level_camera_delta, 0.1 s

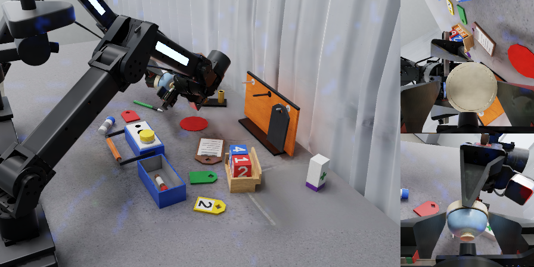R -102 471 1047, -64 27 72, 52 -54 66, 61. L -107 474 1052, 67 31 -68, 15 83 53, 72. Camera 611, 0 53 85, 100 0 0

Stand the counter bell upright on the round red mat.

R501499499501499501489 L495498505500500500501
